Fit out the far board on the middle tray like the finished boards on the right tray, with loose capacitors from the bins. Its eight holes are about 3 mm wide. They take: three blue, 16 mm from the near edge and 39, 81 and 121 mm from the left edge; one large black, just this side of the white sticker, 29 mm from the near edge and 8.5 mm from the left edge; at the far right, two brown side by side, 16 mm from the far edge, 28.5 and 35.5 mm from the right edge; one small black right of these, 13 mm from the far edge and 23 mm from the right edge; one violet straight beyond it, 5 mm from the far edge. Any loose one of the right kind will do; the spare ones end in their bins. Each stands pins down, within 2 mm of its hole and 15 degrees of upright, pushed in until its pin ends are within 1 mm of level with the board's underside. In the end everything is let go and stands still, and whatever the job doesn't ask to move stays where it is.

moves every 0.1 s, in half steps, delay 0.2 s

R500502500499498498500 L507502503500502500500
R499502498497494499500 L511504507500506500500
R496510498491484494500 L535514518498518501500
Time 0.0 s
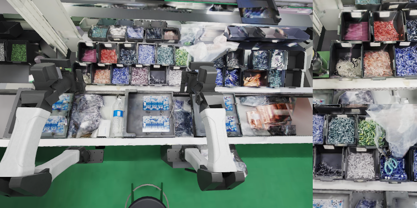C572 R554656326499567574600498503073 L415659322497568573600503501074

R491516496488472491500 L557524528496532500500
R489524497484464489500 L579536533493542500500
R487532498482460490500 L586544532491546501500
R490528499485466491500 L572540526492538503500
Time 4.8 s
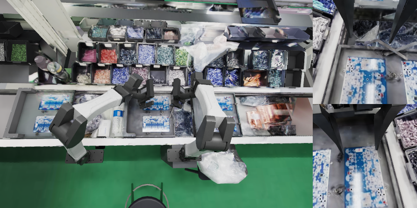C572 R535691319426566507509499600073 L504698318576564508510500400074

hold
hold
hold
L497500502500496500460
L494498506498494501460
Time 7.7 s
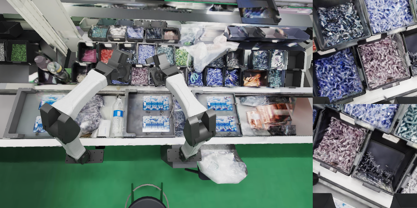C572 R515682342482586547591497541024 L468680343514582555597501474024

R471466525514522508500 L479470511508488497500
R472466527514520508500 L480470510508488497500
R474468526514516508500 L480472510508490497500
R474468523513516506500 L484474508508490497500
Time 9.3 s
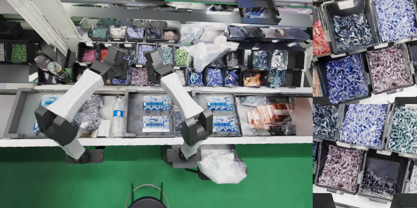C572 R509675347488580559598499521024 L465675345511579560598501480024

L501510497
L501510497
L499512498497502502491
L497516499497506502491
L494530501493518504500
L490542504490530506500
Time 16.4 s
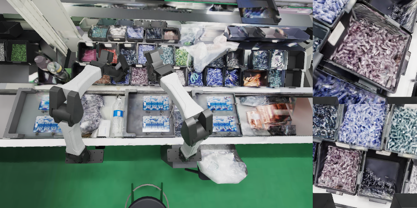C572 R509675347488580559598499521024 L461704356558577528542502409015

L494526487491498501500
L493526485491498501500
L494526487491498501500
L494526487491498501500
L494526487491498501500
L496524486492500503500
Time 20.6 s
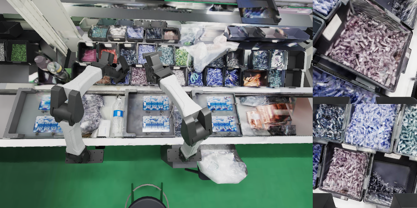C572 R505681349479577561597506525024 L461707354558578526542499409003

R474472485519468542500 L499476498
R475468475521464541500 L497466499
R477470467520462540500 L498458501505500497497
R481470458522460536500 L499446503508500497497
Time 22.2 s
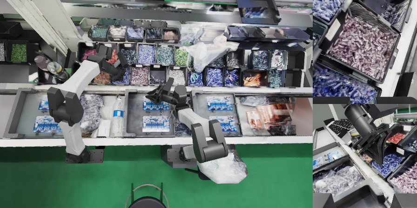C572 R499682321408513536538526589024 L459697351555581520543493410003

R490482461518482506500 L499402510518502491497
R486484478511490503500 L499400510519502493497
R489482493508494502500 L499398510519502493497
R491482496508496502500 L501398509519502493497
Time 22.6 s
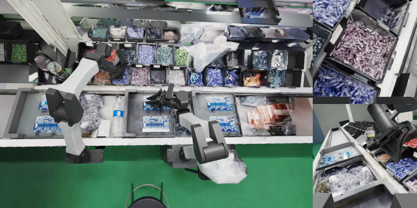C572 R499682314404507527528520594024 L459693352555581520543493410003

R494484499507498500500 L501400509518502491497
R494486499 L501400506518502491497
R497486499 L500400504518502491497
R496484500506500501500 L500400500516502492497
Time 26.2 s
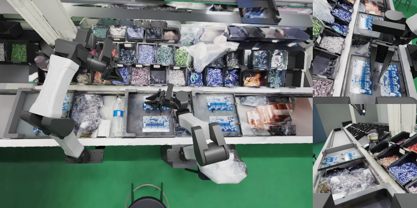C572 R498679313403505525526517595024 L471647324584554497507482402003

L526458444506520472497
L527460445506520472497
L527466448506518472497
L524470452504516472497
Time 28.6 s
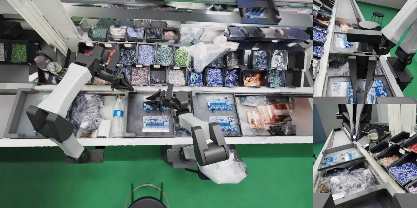C572 R498679313403505525526517595024 L483656316593530478484480403003

L500494496
hold
L498506501
L498504501
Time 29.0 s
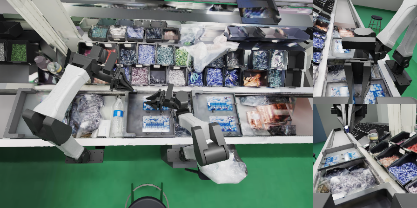C572 R498679313403505525526517595024 L483652314594527478482482403003

L499504503
L499504503
L499504503
L499504503
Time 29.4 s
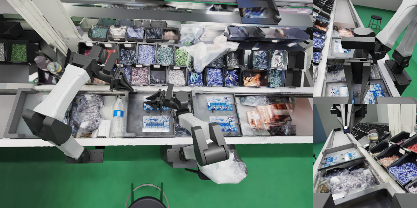C572 R498679313403505525526517595024 L483652314594527478482482403003

L499504503
L499504503
L499504503
L508520505499500498497
L514538508
L518552503495502496497
L519554493489504497497
L518554491488504496497
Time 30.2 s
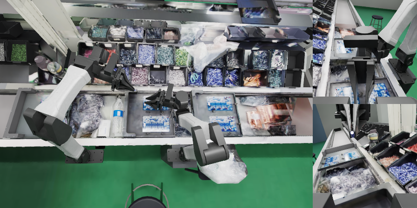C572 R498679313403505525526517595024 L484656316594527479482487403003

L519556493487504494497
L515558491485504495497
L511556488485504498497
L510552489487504498497
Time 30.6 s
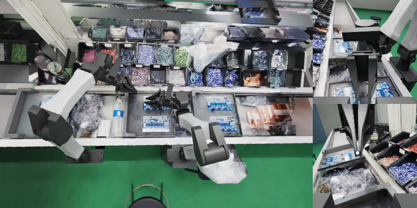C572 R498679313403505525526517595024 L487663316594524477479488403003

L509548492489504497497
L507546493491502496497
L506544494492502498497
L502542492490502499497
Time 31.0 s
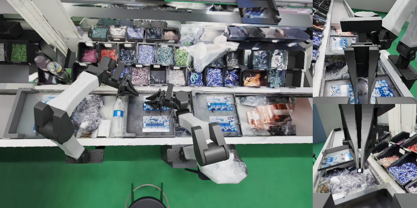C572 R498679313403505525526517595024 L488670315594523475478486404003

L503540493490502499497
L503540493493500500497
L503540493493500500497
L502530492491500501497
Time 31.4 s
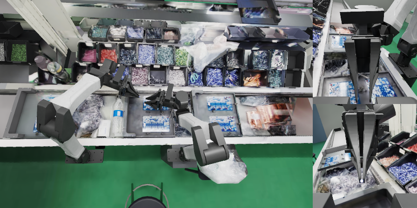C572 R498679313403505525526517595024 L489674315594522475477486404003

L502528492489502502497
L503528493491502501497
L503528493491502501497
L502524496494502499497
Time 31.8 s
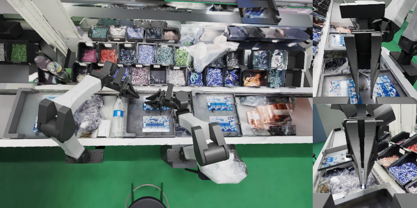C572 R498679313403505525526517595024 L489678315594522475477485404003

L502524496
L504524495
L503526493
L503522493493500500497
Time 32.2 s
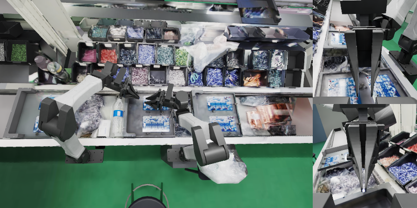C572 R498679313403505525526517595024 L489679315594522474477485404003

L502520492493500500497
L502518492491502501497
L502516492491502501497
L503512493493502500497
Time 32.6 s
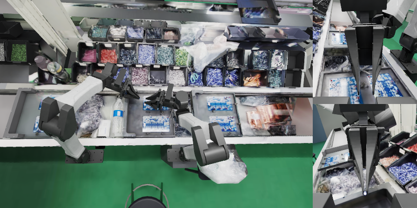C572 R498679313403505525526517595024 L489681315594522474477486404003

L503510498
L503506498
L502504499
hold
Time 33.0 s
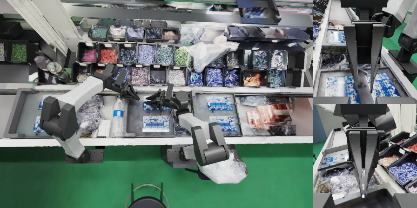C572 R498679313403505525526517595024 L489682314594522473477482404003

hold
hold
hold
R498500501
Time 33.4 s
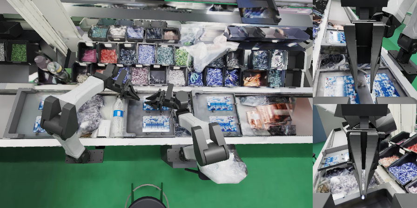C572 R498679313403505525526517595024 L489682314594521473476482405003

R496500500
R485500502
R479500504
R483500506
R487500506
R487500506
R483500506
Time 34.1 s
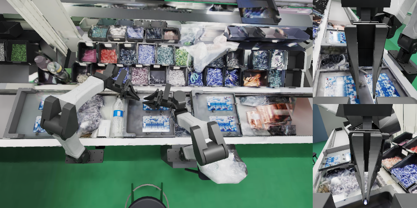C572 R495679313403505524525516596024 L489682314594521473476482405003

R487502506497502502500
R490502506
R490504506494502501500
R490504504
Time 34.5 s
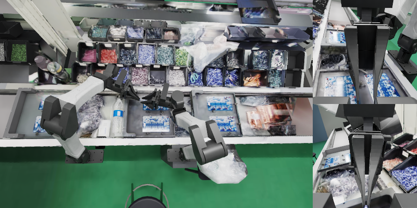C572 R492679313403505524525516596024 L489682314594521473476482405003

R495502503
hold
hold
hold
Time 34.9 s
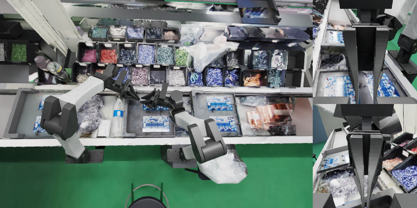C572 R491679314403505525525517595024 L489682314594521473476482405003

hold
hold
hold
hold
hold
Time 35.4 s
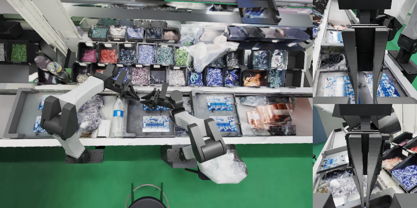C572 R491679314403505525526518595024 L489682314594521473476482405003

R498500501500500500476
R498500501500500500476
R500500500500500500490
hold
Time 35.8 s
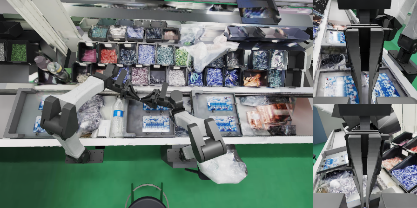C572 R491679314403505525526518595006 L489682314594521473476482405003

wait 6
L501500502500500500521
L501500502500500500521
L501500502500500500518
hold
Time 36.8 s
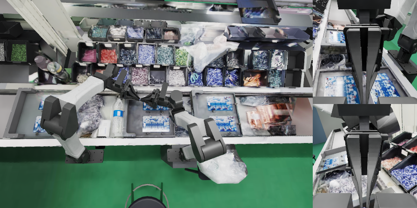C572 R491679314403505526526518595003 L489683314594521473476482405016

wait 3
R500498500
R502498499
R507494500 L498498501
R513490499 L496498500
R517486501496504498497 L492498503
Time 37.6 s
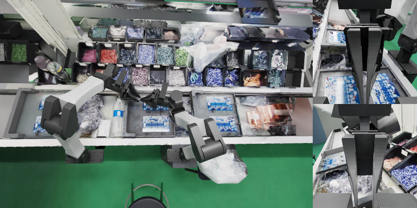C572 R491679314403505526526518595003 L489683314594521473476482405025

R524478504494506499497 L487498506
R520480518491516496497 L482498509
R513490529482524494497 L479498511506500499500
R509504534476532491497 L473492517508498497500
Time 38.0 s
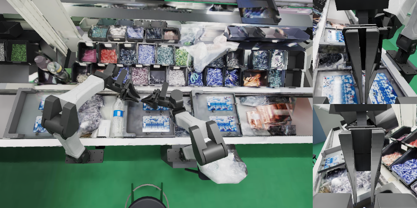C572 R493680313404509526528524593003 L488682313593521471476479405025

R509510537474538488497 L470488521510498496500
R508512532473540486497 L478474521512498497500
R508510532475540487497 L483464522512500497500
R515510531476542484497 L492448517512500500500
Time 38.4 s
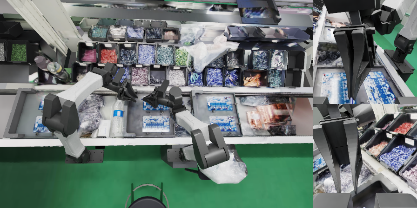C572 R494684317410521537543536583003 L485681313593522471476477406025

R517514527477542481497 L496438517514500503500
R522514524478544480497 L498432508511500507500
R525512522480544479497 L498426501510500508500
R532512518482544478497 L500434496511498510500
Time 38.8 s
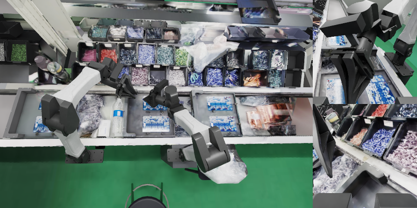C572 R496690319421539547561543566003 L485672316593523471475480405025

R536510513484544477497 L502440487512498511500
R541508510486544473497 L506458480511496517500
R544506506488542472497 L509466480513496518500
R547502504491542470497 L512486481512492519500
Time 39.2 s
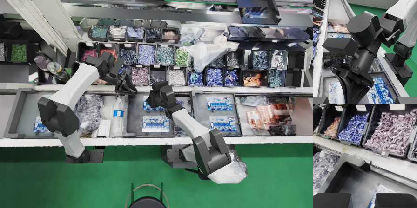C572 R500695318438557553578541546003 L486665316592527472476482405025

R552500501492542468497 L512506481510490520500
R557496497493542466497 L509524476504486521500
R561492495498540466497 L506534475499482522500
R566484492500540465497 L504536476498480520500
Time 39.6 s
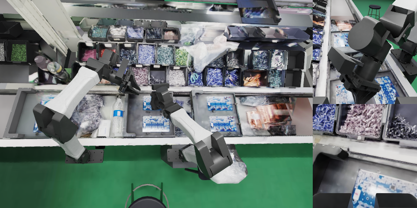C572 R507699315460574555592529528003 L490663316591535476478492403025

R567480491501538464497 L504532476499478517500
R560484498506532468497 L504530476500478514500
R552488501509528473497 L502528477498476513500
R540502504507520481497 L502530477497476511500
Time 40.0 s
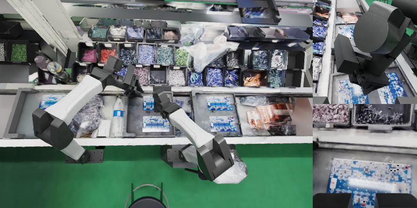C572 R517700310486583554599510511003 L495669315590541484484496401025

R529510505506512491497 L502532480498476508500
R522512505504508495497 L501540483497478507500
R521520496500506496497 L499546484496478505500
R524526490495504496497 L498558485495480503500
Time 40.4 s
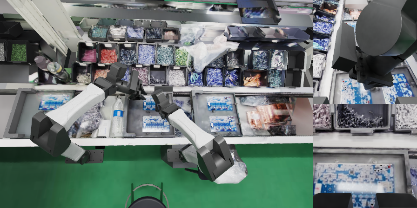C572 R521699312497581558600501503003 L498674314590543493492500400025

R524528490495504496497 L496566486493482504500
R526528489495502496497 L493574485493486504500
R525528487492502495497 L494584487493486504500
R524528485492502495497 L491596482491488505500
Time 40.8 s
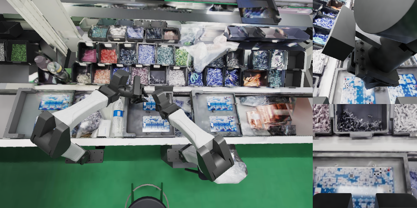C572 R521700313498580560600501502003 L501682314591542501499503400025

R521526485492502495497 L487604475486488508500
R521526485492500495497 L484588474486490508500
R519526486492500495497 L484572477488492507500
R519524486492500495497 L485558479491492505500
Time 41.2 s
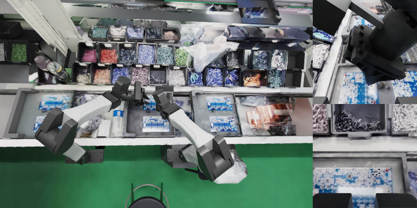C572 R522700313498580560600501502003 L502692314592540505503504400025

R518524484492500495497 L485556479491492505500
R515520486493500497497 L482554476490494506500
R506512491 L482546478490494506500
R502506496 L483542480491494505500
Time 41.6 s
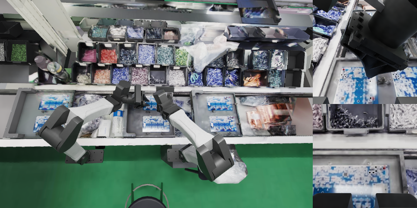C572 R524702312500581559600500501003 L502698313592539506505504400025

L486540481491494505500
L484544477491494505500
L484542477491496508500
L482538478491496508500
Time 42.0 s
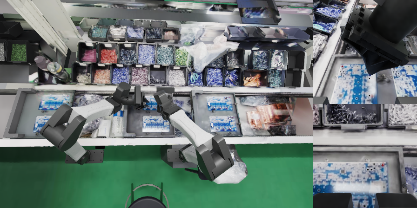C572 R525703311500582558600499502003 L502701313592539507506504400025

L484532482493496507500
L484530482491496505500
L484530482491496505500
L484528482491496505500
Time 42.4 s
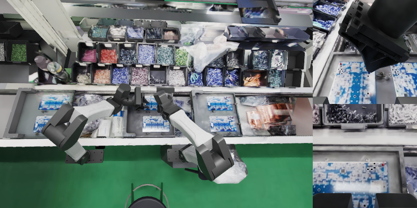C572 R525703311500582558600499502003 L502702312592539507507503400025

L484526482494496506500
L484526482494496506500
L487520487494498506500
L493506497
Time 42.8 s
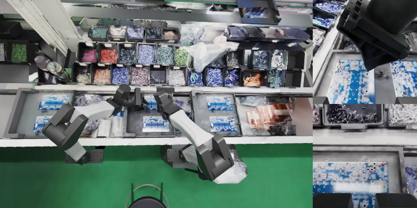C572 R525703311499582558600499502003 L501704311591541507507502400025

hold
hold
hold
hold
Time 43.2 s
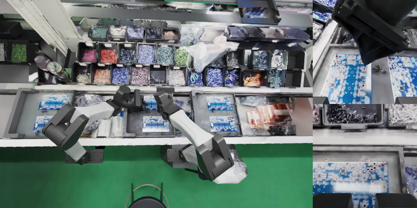C572 R525703311499582558600499502003 L500706310590542507508500400025

hold
L501496502
L501496502
R500502500 L501496502
